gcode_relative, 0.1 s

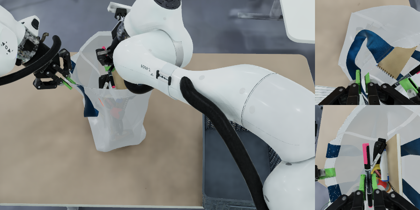R 575 112 256, 22 46 -86, 34 -86 -37, 9. L 535 230 228, 9 -43 -90, 66 -65 38, 7. Camera -97 -26 1045, 56 0 -83, 0 -100 0

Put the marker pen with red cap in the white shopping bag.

T1 G91 G1 X1.0 Y0.6 Z-2.4 A0.0 B0.0 C-0.1 S0.0
T2 G91 G1 X0.0 Y0.0 Z0.0 A0.0 B0.0 C0.0 S0.0
